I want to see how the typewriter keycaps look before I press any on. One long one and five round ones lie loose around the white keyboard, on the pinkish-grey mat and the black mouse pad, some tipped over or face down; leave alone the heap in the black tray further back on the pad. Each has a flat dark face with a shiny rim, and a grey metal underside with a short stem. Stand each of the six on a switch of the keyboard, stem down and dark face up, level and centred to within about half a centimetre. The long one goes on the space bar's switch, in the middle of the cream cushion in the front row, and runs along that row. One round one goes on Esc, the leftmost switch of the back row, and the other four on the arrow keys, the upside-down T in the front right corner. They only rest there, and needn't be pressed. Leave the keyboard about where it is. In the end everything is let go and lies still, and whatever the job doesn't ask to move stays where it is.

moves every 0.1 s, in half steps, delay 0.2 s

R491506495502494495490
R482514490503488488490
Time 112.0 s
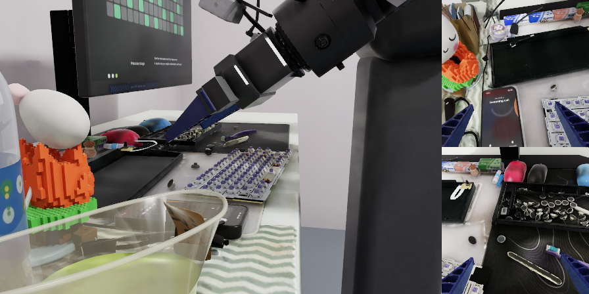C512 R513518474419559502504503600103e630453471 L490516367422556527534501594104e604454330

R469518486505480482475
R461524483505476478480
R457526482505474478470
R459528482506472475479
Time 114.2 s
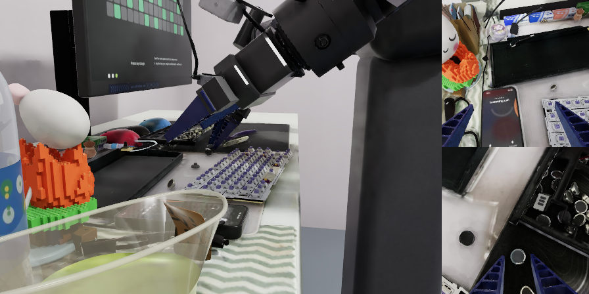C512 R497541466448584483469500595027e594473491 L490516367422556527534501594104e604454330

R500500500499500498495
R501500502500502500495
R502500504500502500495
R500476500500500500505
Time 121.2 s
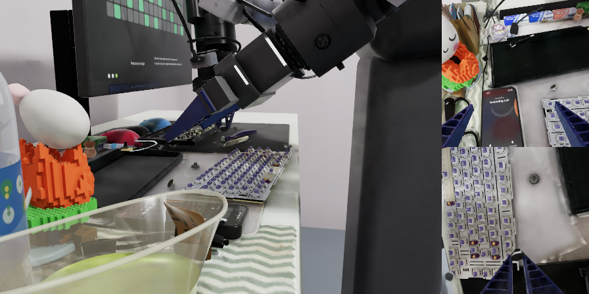C512 R506528446511593464410525536015e548460507 L490516367422556527534501594104e604454330

R558484478522536461500e460486485
R555490481527538468500e464480493
R553502491535536475500
R553506491538536478500
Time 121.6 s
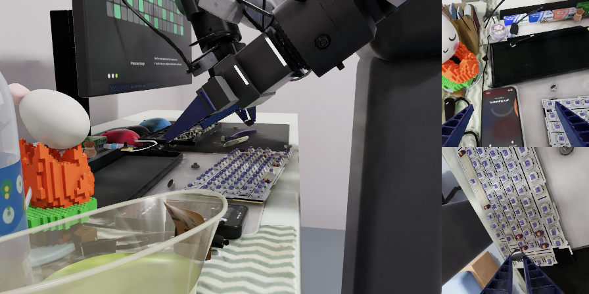C512 R519524440531590471435543563015e541461501 L490516367422556527534501594104e604454330

R547510492542534485500
R540516497544532491500e468490477
R540520497545532493500e462486475
R537524505548532494500
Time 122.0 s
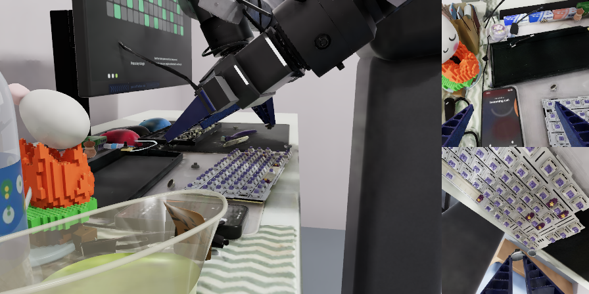C512 R529526439539592489462527589015e537462495 L490516367422556527534501594104e604454330

R529534500532520494500
R516544501518512496500
R508528503508506498500e488492497
R504508500e486486504
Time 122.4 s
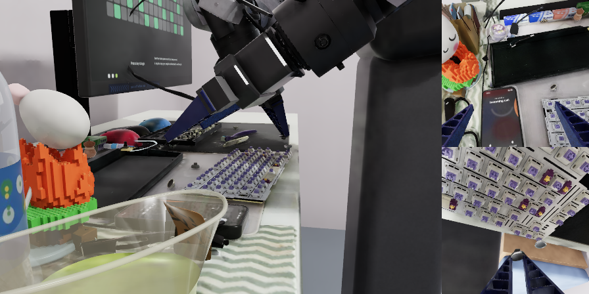C512 R535532439542591506481502598015e532462489 L490516367422556527534501594104e604454330

R497500503
hold
hold
R501512502
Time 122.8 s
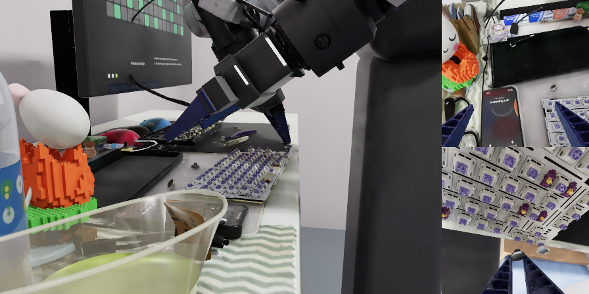C512 R536534439543590507482500598015e531461488 L490516367422556527534501594104e604454330

R503522501
R504520500
R504512498e479478503
R501506497e478476504
R494502507
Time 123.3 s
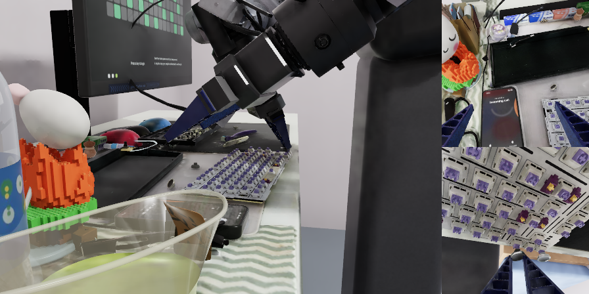C512 R537537439543590507483500598015e531461488 L490516367422556527534501594104e604454330

R498502501500502500514
R500500500500502500512
R500500500500502500507
hold
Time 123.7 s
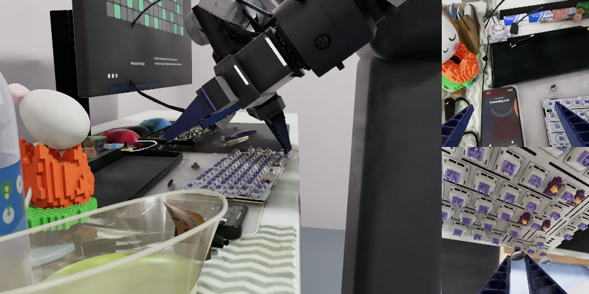C512 R537538439542590507482500598019e529459489 L490516367422556527534501594104e604454330

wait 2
R500476500
R498452501
R478462530495482509500
R460480558490468518500e482442552
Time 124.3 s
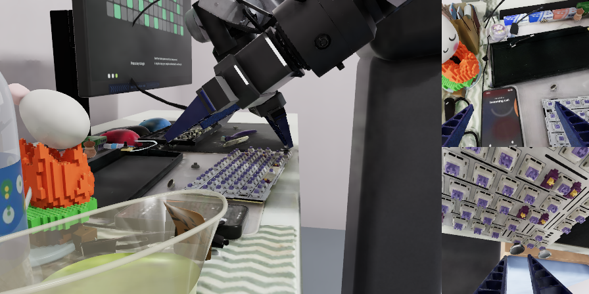C512 R537534439543590507484500599026e528457491 L490516367422556527534501594104e604454330

R453494574488464521491e491434566
R451500580487460524491
R453504581488460523490
R454504578488460521494
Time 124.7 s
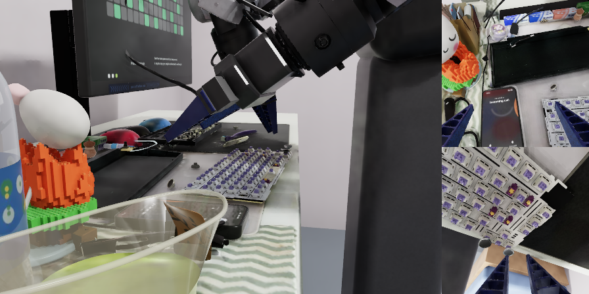C512 R529531451530595508462504592020e527447501 L490516367422556527534501594104e604454330

R454504578486460522493
R455504580486460522500
R457506579488460521500
R457510579488462521500
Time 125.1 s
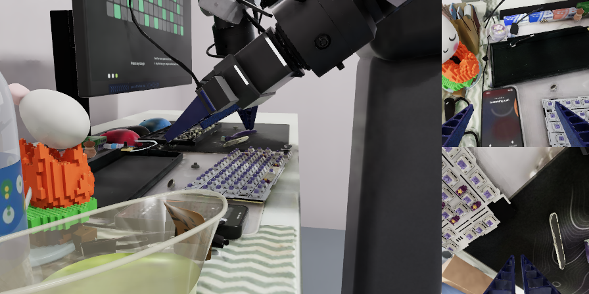C512 R518532468511599503435504576008e535438515 L490516367422556527534501594104e604454330

R474522554491476513494
R488534532496488506494
R497524512499494503500
R502510508e509510500
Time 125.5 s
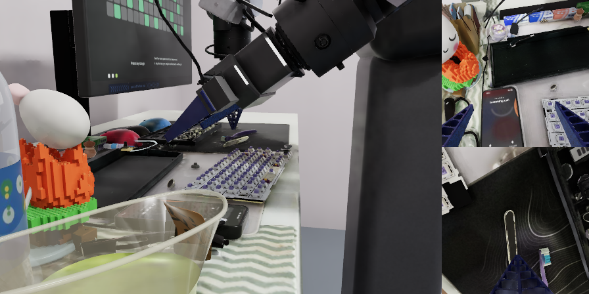C512 R510535480498600496419501559000e545431523 L490516367422556527534501594104e604454330

hold
hold
hold
hold
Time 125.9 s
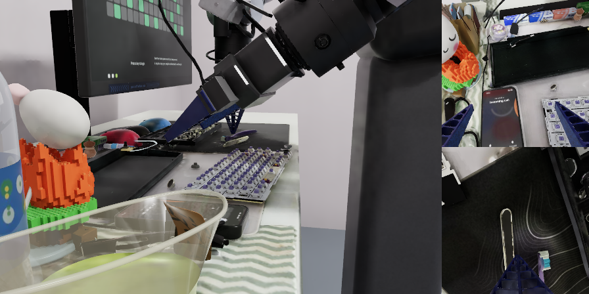C512 R510537482498600496418500558000e546433524 L490516367422556527534501594104e604454330

R502512499
R505524498
R511520495
R509508496
R512502492
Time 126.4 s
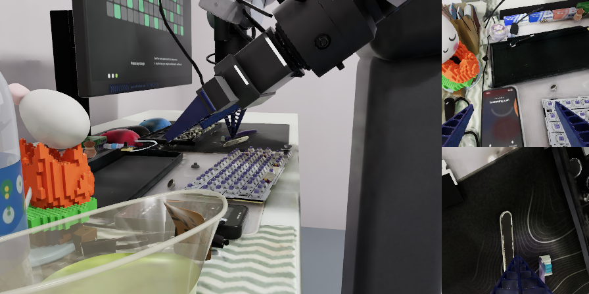C512 R510539481497600496418500557000e546434523 L490516367422556527534501594104e604454330

R517500488
R518500487
R518502487
R515492493500500500516
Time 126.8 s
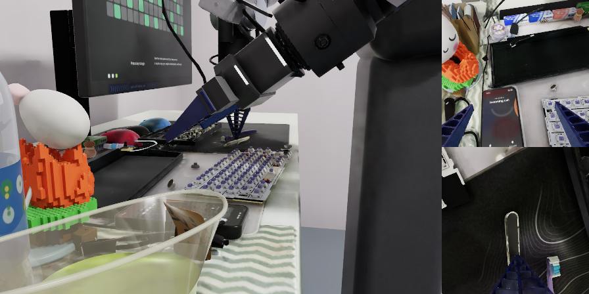C512 R512540480497600496418500558000e547435523 L490516367422556527534501594104e604454330

R507482497500500500516
R500480504500500500527
R496480506498500501517
R498488505500500500508
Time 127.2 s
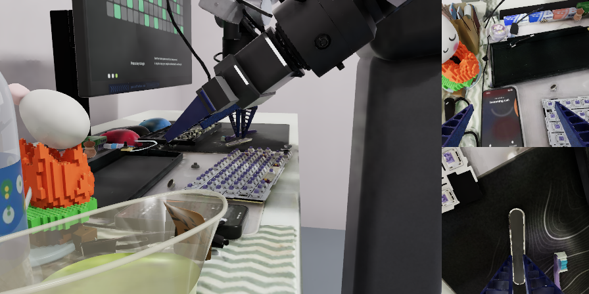C512 R515538479497600497418500557014e547434524 L490516367422556527534501594104e604454330

R497496499
hold
hold
hold
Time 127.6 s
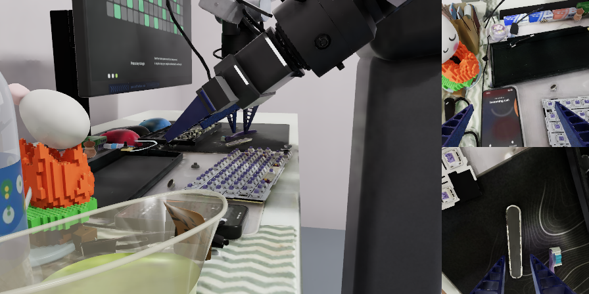C512 R514536480497600497418500557031e548433524 L490516367422556527534501594104e604454330

hold
R501518497
R502536495
R507532497
R506520499
R503510501
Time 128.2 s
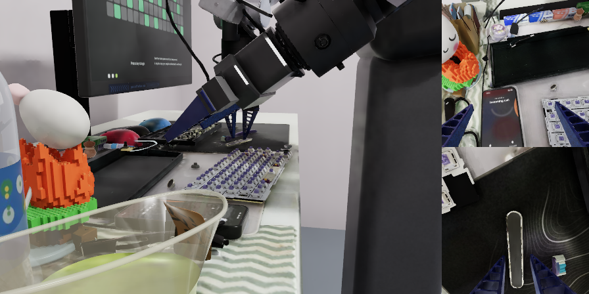C512 R514540479497600496418500557031e547435523 L490516367422556527534501594104e604454330

R503504501
R503502501500500500479
R503502501500498500479
R503502501500500500489
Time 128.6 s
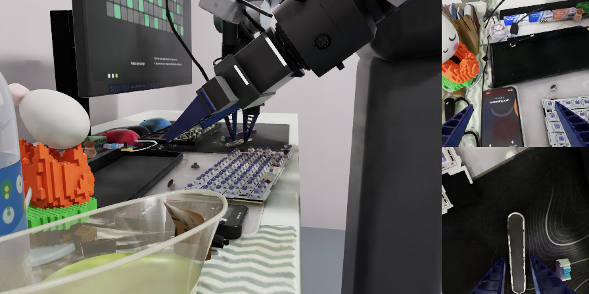C512 R514541479497600496418500557026e547436523 L490516367422556527534501594104e604454330

R503502501500500500495
R503502501500500500495
R503502501500500500495
R503478501500500500505 L495500498506506489490
R503454501 L488502497512512479490
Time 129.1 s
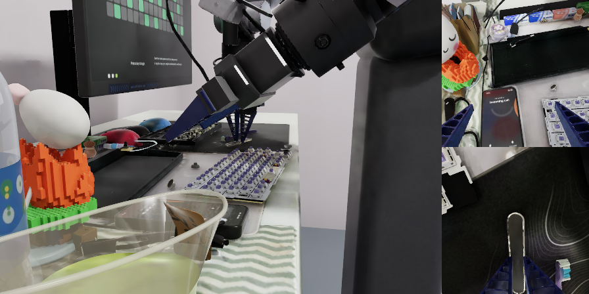C512 R514542479497600496418499557015e547436523 L490516367422556527534501594104e603454328

R500438476498496501500 L474494492515520471475
R502436451498494501500 L472496491520524462479
R506462422498490501500 L464500494518520457470e333460376
R508488402499486503500 L466508498513512452480e338468420
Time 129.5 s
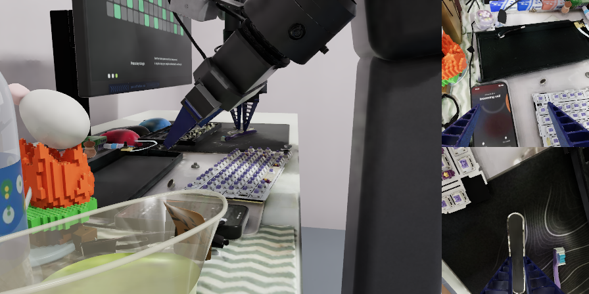C512 R515533476498600496418500557015e546433523 L489517368438566542542482589081e588453311

R513498395500486500500e454564444 L472514520504494452478
R515498398500486500500e456564437 L477522537495478452487
R512500398498488501500 L488522560492470458488
R513500399500488500500 L489524562485464463494
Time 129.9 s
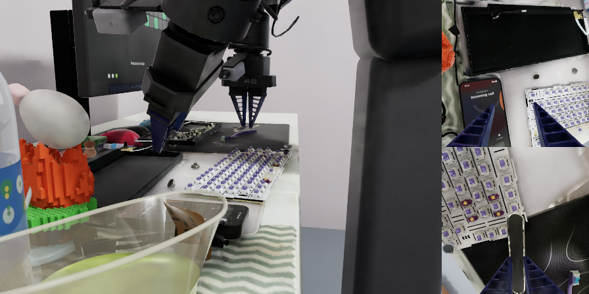C512 R518530457498600496413500549015e537441514 L484520370466581548530461587048e558452298

R510500401500488500500 L497524570482464466494
R510500401500488500500 L498524567481462467500
R510502403501488502500 L500528568480462465494
R510502403501488502500 L500534566478462466500
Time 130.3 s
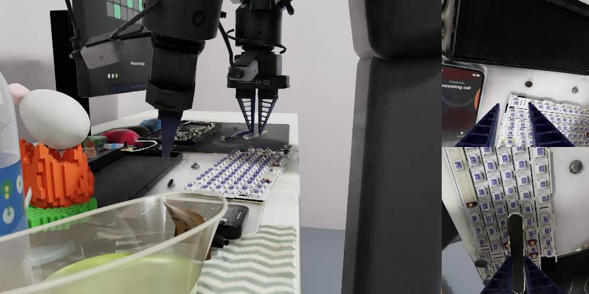C512 R520529435498600495409501542015e528451498 L483525381480593530493468594037e538465312

R510502403502488499500 L499542547486476478500
R510504403502488499500 L498548525492490488500e469498529
R507522438500492500500e480494432 L500532504496494495500e478488501
R502538471e489492466 L497508499
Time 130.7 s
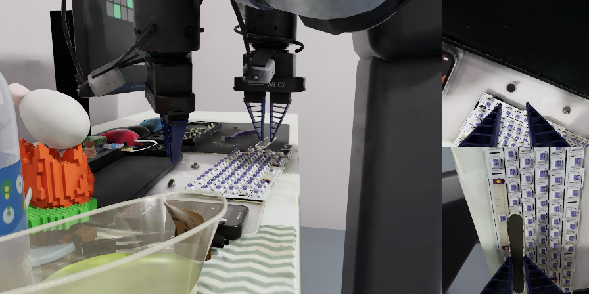C512 R523530414499600495406500533015e522456479 L483533393494598516467483593033e525472331

R498526495
R501508497
hold
hold
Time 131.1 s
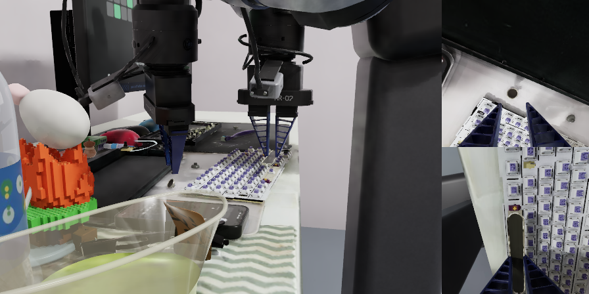C512 R524534407499600495405501531015e520455470 L483535393494599514465485592033e523471331

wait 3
R498512496 L501522502494492496500
R498524495 L500542504488484492500
R500520500 L503536503490490493500
R501512502 L502518499
R500506500 L501508497e492492493
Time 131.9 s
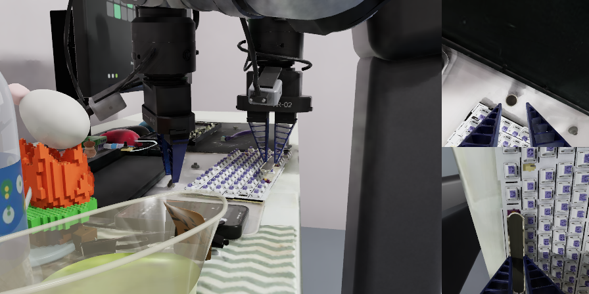C512 R524537407499600495405500531015e521456470 L482540394496599510459490591033e522472334

Le491492491
R501504502500500500514 L498500496500502500477
R501502502500500500512 L500500500500500500477
R501500502502500499507 L499500498500500500489
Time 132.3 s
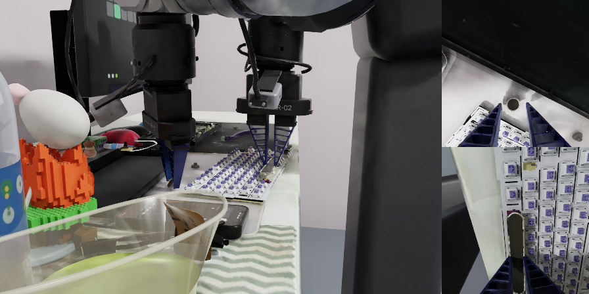C512 R524538407499600495405500531017e521457469 L483542393497600509458491590027e520471334

L500500500500500500495
L500500500500500500495
L500500500500500500495
R498472501 L500478500500500500505
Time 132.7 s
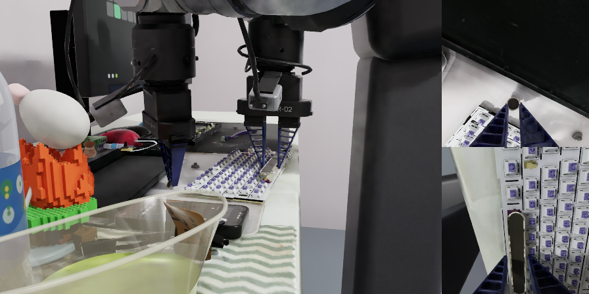C512 R524539407499600495405500531026e521457469 L483542393497600509459491591015e520471334

R499446503 L500454500
R495458542497508503500 L498448496500516520500
R493480580495514504500e500474590 L503456492500530538500
R497494600496514502500e513472606 L520478491500538539500e525480434
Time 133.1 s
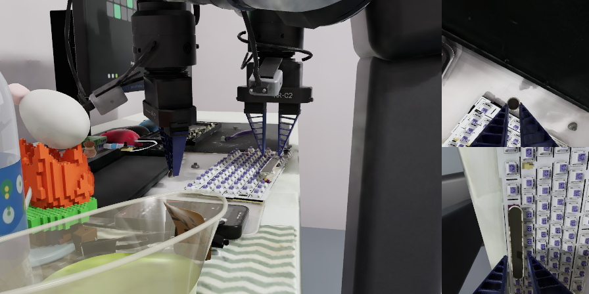C512 R523532409498600495405500532026e520454472 L482536393494599509461490591015e520470332

R497496600496514502500 L521492493501540541500e531478433
R498500602496516502500 L522498490499538542500
R500500601496516502500 L527498492499538540500
R498498602496514502500 L527498492498538538500
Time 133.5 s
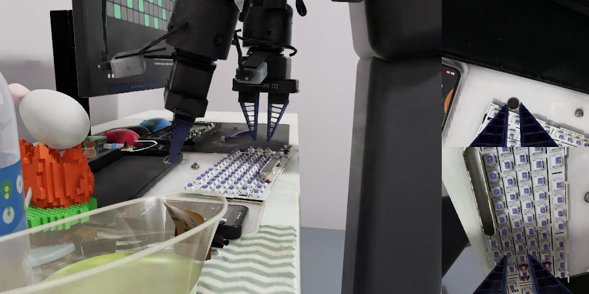C512 R522531429495600493410499543026e524449493 L483531391466593513490482598015e525466320

R497498600496514502500 L529500491498538538500
R496500601497516503500e579462585 L526500490499538540500
R496500601497516503500e584458578 L527502488498538538500
R498500602495518502500 L527506488498538538500
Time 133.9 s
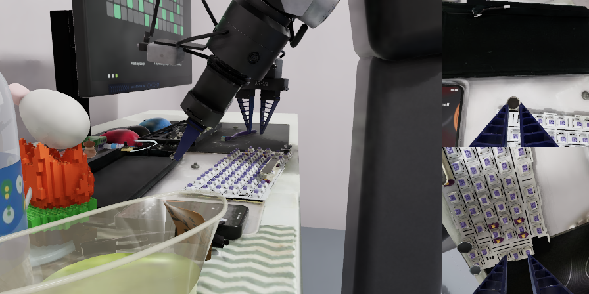C512 R520531451493599492415498552026e536440513 L485529389442578525523486596015e536462309

R497498603496518502500 L526510484498538538500e570472466
R496498605496516502500 L524530485496526526500e560490486
R493500604497516503500 L512546483497512512500
R493502609499518503500 L504530494500504504500
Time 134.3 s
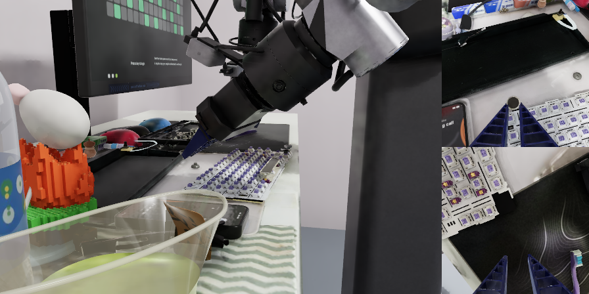C512 R520530472490599489421499561026e551429527 L489529388431559543551497586015e548456301

R494500606497518503500 L502512495
R494500611497518503500
R495502610499518503500
R494502611499518503500
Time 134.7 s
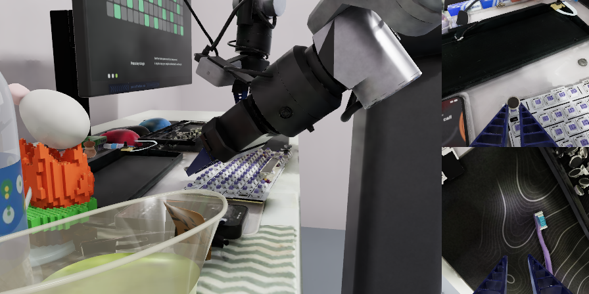C512 R518530493486598488429499570026e563417532 L490534386431556545554500584015e551457301

R495502610498516501500
R495500614499518503505e525490502
R495500614499518503505e521500502
R493504613499518503500
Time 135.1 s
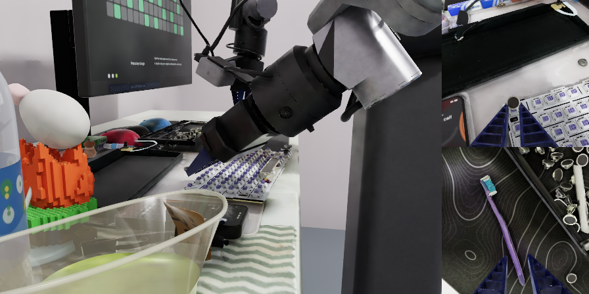C512 R517530515483598487437500577027e568411532 L490534386430556544554500584015e552457301

R491506614499520503500
R495526575499514503500
R499542540501508502500
R501530511
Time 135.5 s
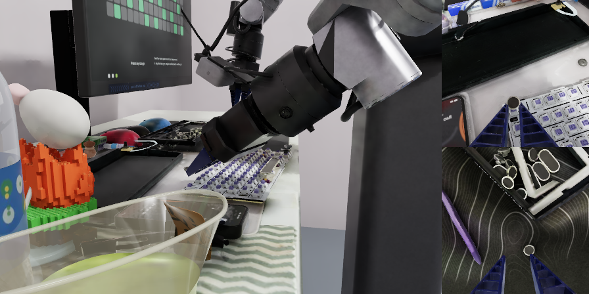C512 R515531536480597487446500584030e570412533 L490534386430556545554500584015e552457301

R501508506
hold
hold
hold
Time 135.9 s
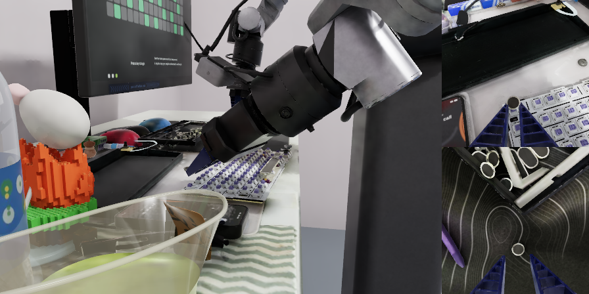C512 R515536539479597488448500585030e569417532 L490534386430556545554500584015e552457301

R499520503 L501512497
R499540503 L503524497
R501534502 L502524495
R503518503 L500514496
R502506504 L499506498
R502504499
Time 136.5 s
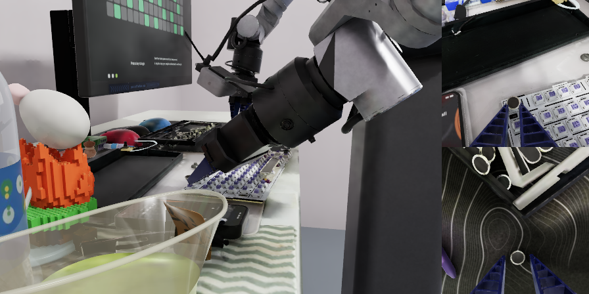C512 R514541540479597488448500585030e568421532 L490538386431556545554499584015e553459302

R502502499499500498479 L500500500498500501514
R502502499499500498479 L500500500498500501512
R500500500500500500489 L500500500500500500507
hold
